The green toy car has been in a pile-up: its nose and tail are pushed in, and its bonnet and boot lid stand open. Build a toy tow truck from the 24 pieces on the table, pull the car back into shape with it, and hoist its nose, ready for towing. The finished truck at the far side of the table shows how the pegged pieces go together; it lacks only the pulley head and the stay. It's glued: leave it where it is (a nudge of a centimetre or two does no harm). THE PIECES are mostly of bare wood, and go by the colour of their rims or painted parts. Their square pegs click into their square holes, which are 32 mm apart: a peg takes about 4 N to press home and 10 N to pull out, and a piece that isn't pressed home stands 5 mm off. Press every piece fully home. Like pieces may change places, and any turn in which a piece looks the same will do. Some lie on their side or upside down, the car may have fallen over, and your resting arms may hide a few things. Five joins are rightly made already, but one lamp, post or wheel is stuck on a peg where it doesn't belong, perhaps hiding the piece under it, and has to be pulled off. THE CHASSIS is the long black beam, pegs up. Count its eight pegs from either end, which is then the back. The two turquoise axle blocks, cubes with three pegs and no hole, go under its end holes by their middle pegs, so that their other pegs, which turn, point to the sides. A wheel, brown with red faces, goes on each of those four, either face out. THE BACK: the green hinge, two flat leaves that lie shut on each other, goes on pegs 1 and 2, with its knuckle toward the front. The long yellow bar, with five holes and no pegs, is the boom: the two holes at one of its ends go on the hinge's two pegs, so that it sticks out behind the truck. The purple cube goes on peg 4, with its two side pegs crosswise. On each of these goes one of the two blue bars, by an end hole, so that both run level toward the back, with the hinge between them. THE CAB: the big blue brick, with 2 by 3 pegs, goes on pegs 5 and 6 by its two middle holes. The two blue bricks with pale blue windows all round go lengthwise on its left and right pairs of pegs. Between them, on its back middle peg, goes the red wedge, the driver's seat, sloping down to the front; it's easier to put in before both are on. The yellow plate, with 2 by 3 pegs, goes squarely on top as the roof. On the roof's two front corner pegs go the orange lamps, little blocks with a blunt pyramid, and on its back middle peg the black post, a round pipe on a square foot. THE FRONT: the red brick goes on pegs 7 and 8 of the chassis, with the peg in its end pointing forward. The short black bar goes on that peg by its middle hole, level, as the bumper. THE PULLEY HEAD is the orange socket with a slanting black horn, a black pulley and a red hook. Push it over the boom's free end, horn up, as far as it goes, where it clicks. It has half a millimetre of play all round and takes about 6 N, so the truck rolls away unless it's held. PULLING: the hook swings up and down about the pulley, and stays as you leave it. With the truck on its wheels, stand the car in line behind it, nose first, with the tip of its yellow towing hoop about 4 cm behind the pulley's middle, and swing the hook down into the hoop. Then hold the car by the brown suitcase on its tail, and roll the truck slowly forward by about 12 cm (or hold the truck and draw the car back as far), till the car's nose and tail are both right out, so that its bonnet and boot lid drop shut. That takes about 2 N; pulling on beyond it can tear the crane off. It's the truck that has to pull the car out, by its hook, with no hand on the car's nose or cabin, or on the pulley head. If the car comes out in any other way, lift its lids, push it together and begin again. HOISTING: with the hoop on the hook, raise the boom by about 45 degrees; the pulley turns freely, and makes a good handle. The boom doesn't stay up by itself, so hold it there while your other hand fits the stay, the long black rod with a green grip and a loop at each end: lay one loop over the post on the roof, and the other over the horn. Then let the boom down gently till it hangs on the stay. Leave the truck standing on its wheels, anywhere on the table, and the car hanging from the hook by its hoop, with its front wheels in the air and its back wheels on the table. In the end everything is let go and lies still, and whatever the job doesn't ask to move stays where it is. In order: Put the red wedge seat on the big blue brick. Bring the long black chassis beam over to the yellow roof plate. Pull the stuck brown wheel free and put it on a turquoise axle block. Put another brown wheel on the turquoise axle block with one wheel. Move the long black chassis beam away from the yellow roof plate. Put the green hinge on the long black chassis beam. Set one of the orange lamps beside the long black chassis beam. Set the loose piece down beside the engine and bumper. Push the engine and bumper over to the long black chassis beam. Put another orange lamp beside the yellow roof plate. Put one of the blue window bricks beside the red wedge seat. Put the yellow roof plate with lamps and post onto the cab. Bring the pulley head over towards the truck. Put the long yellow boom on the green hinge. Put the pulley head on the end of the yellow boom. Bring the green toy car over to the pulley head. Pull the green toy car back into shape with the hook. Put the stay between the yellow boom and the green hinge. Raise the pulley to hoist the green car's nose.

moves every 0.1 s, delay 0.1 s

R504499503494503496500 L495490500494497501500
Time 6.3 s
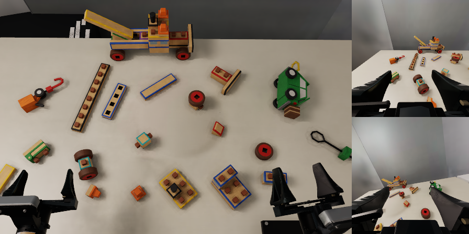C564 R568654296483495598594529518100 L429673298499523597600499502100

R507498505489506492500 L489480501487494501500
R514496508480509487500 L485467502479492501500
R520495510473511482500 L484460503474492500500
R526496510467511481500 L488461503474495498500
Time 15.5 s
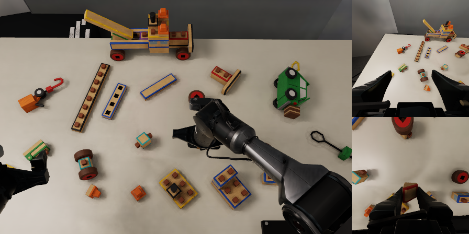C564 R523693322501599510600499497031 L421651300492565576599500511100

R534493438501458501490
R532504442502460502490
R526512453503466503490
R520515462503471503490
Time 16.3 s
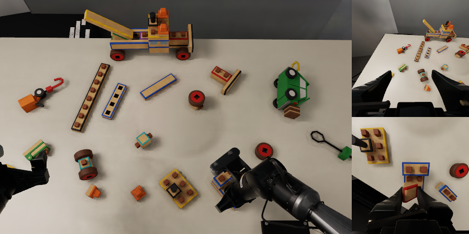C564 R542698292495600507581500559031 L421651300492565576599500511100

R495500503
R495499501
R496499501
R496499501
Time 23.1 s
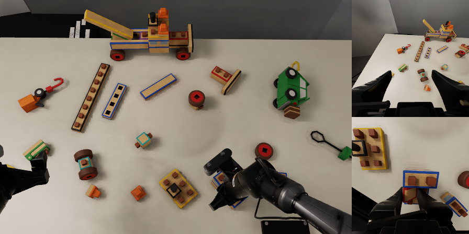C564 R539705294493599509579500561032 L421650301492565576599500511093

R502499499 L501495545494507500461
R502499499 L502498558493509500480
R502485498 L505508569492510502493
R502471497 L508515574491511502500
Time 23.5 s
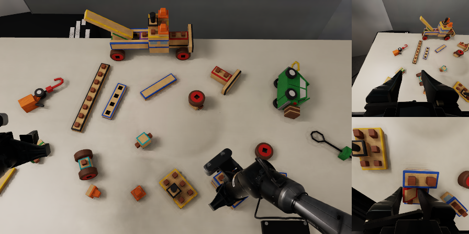C564 R539705294493599509580500561037 L422650315499572569600498503047

R489454504498495501500 L513524574492512503500
R477443512498491504500 L514531572492512503500
R457446520498483507540 L517536568493511503500
R443453523498477510540 L519539566494510503500
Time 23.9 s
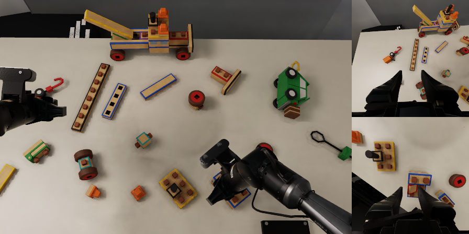C564 R534691297490599506576503565044 L426661340507581558599499490047

R431469525498472512540 L521543563495509502500
R425480525498469514521 L522545561496509502500
R421490523499467516507 L521546560497508502500
R420495522501466517500 L520547560498506502500
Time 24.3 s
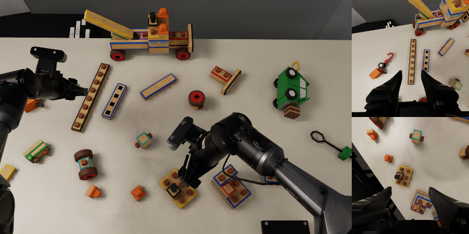C564 R511682306476597499553514584090 L432678361511587548598499480047

R419501520503466518500 L517545556499505501500
R419505519504467519500 L514544553500503501500
R419510517506467521500 L511539544
R419513515508467523500 L510536536502502501500
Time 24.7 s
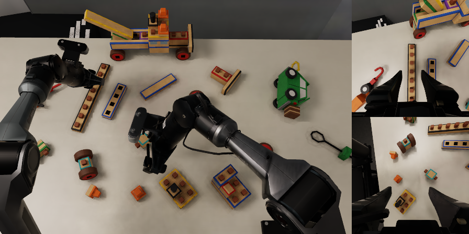C564 R484684313459590489516519597090 L437696379513589544597498475047

R424516511509469523500 L508529525
R428517508510471523500 L506523519
R439518504510476521500 L504511512
R447518501509480519500 L503501508
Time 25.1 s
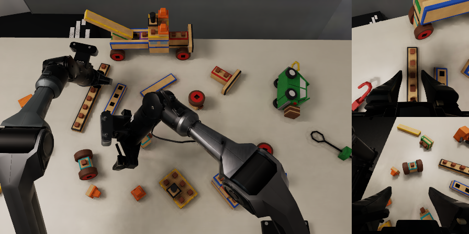C564 R460693317444580478479512597090 L439708386513590543597499474047

R462516499506488513500 L502495505
R472515497504494508500 L502493504
R484506498503498504500 L502493504
R491498500503499503500 L502494503
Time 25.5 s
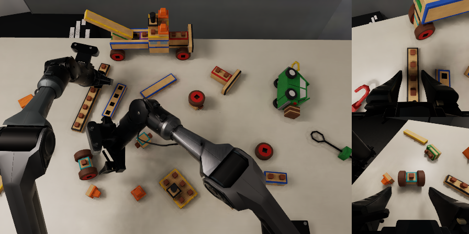C564 R448702315438574474466505594090 L439709387513589544597499474047

R495493502502499503500 L502495502
R496491503502499503500 L501495501
R497491503502499503500 L500496501
R497492503502499503500 L500497500
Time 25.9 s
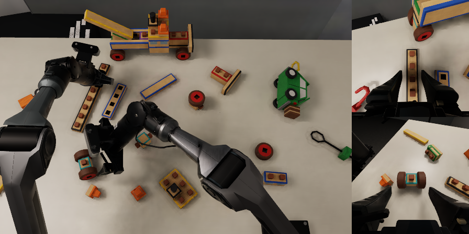C564 R447703315438574474465504594090 L440709387513589545596500473047

R498494502
R499495502
R500497502
R500497502
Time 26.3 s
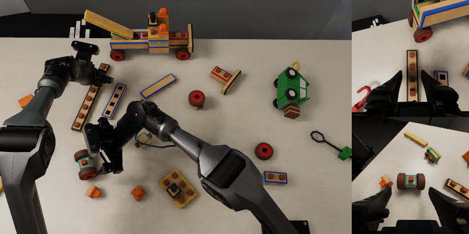C564 R447702315437573474464502593090 L440708387513588545596500473047

R500498502
R500498502
hold
hold
hold
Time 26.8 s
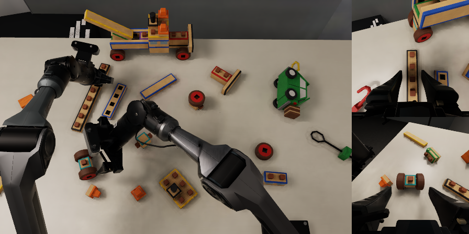C564 R447702316436573474465502593090 L440708387513588545596500473047

hold
R493505497 L501499502
R486510494 L502498504501500500500
R483515492 L503498505
R483521489 L503500505
R487520490498500499500 L503506508
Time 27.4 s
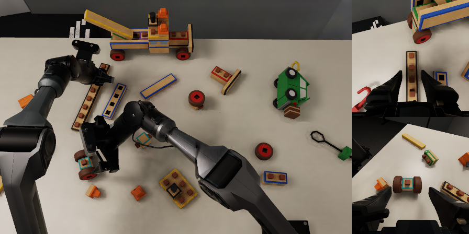C564 R443702316435572476465499594090 L441707388513588546596500473047

R491516491 L502513509
R496511495 L502519509
R498507497 L502520509
R498506496 L501515508
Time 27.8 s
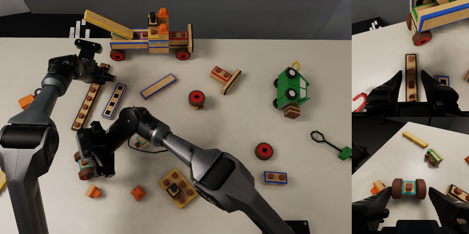C564 R440706314435572476465500594090 L442710391513588546596500472047

R498506496 L501510506
R499506496 L500506504
R499504496 L499504503
R500502498499500499473 L499503503501500500471
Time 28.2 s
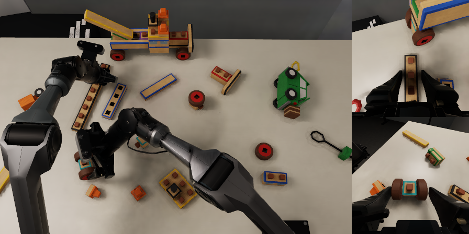C564 R440707314435572475465500594090 L442712392513588546596500472047

R500501499500500500473 L499503502501500500471
R501501500500500500485 L499504502500500500485
R501501500500500500488 L499504501500499500488
R501501500500500499488 L499504501500499500488
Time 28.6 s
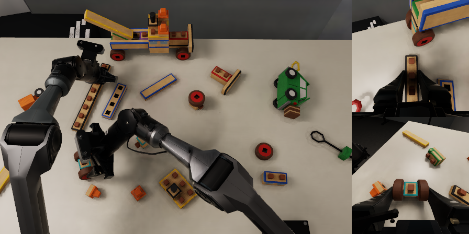C564 R440707313435572475465501594075 L442712392513587547596500473031

R501501500500500499488 L499503501500500500488
L499503501
L499503501
L499503501
L499502501
L500502501
L500502500
L500502500
L499502499
L500502499
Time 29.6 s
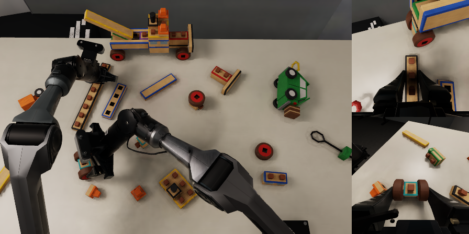C564 R440707313435572475465501594075 L442712393513587547596500473031

R500500501 L498487498
R500499500 L497471496
L488450486501502501490
L479431476502503502490
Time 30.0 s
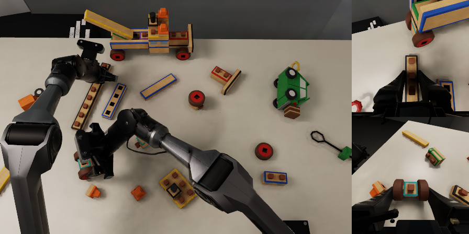C564 R440707313435572475465501594075 L442711392514588546596500472031

R501485504501500501490 L470418465504505503490
R501471508503500502490 L467418456504506503490
R504460532513500507490 L473423446503508503490
R508453555522500512490 L479427440503510503490
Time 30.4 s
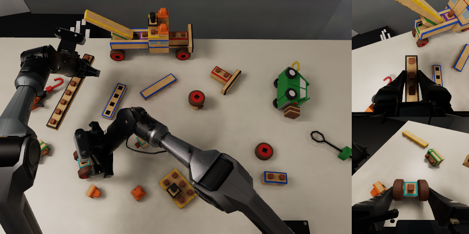C564 R440705314436573476465499594075 L433687383513585550595504468031

R515450574530500514490 L500429439503514503490
R520450586536501514490 L519430440504518504490
R536457570533501508490 L536435443505522504490
R550464551528501502490 L546440444505525503490
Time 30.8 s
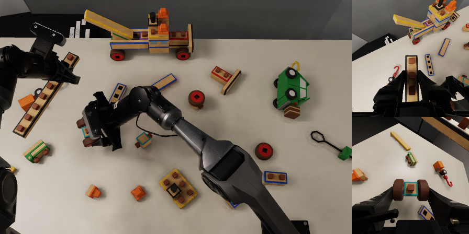C564 R445693336427568496466468588075 L431665366517583553589510455031

R554483507512500495490 L529449434506524504490
R553500472498499490490 L509456422508522505490
R545508454491500490490 L492467413510518507490
R539508451490500491490 L484476410512515507490
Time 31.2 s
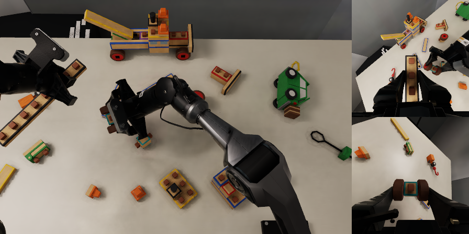C564 R462689338431573504463461584075 L439648346526579555574520436031

R525494463494499495490 L491493409515514509490
R513481475498500498490 L501507409517515510490
R504481487 L522531435514518507490
R502487492 L538547462510520504490
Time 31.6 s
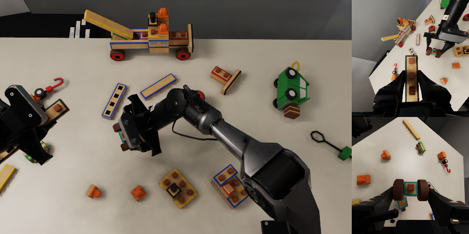C564 R471687327436577499461468586075 L435647318528572564561538431031

R501495495 L549552494501518499490
R501497496 L553549514495515497490
R501497496 L550538518494511498490
R501497496 L545536514492508498490
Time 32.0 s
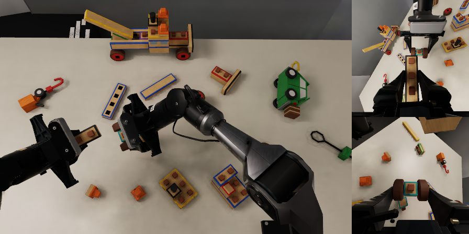C564 R471686327436577500461468586075 L451665316540571557545539420031

R501497497 L537529506493505499490
R500498498 L530523501495504499490
L518512499497502499490
L509505497
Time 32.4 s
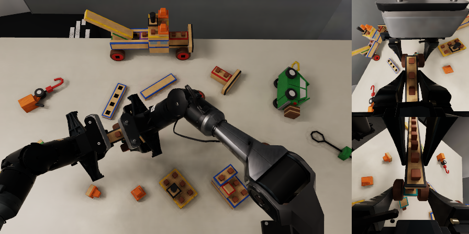C564 R471685326436577499461468586075 L462675320543575549539533414031

L504500496
L503498495
L503499495
L503499495
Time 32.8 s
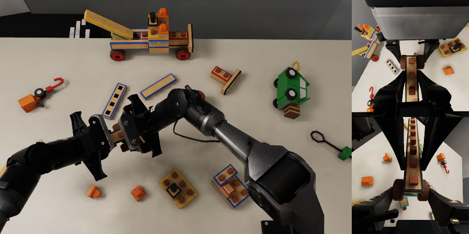C564 R471685326436577499461468586075 L463676320543576549539533414031

L502499495
L502499496
L501498497
L501498497
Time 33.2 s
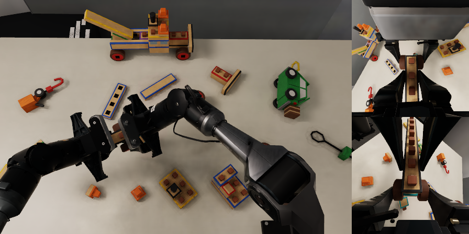C564 R471685326436577499461468586075 L464676319544576549540532414031

L501499498
hold
hold
hold
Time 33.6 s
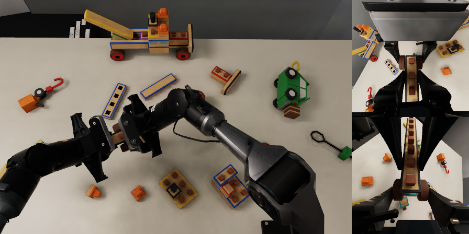C564 R471685326436577499461468586075 L464676319544576548539532414031

R499498498
R499495496
R499494496
R499493496499499500490
R500496497
R500498499
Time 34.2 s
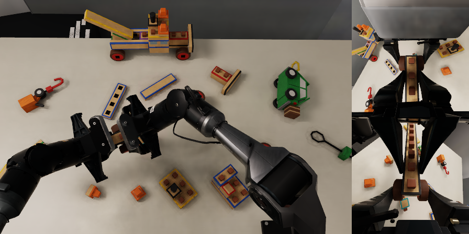C564 R471683324436577498461470587075 L464676319544576548539532414031

R500497502
R500497503
R499497502
R499497503
R500498502
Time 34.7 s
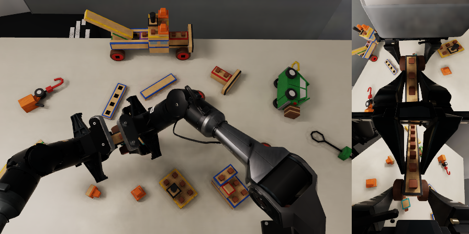C564 R471683324436577497460470587075 L464676319544576548539532414031

hold
hold
hold
R501500502502501499490
R501500502503502499490
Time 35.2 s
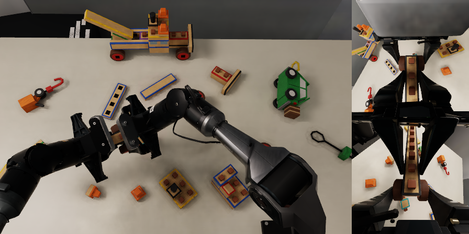C564 R471683324436577498460470587075 L464676319544576548539532414031

hold
hold
R500503500
R501503500
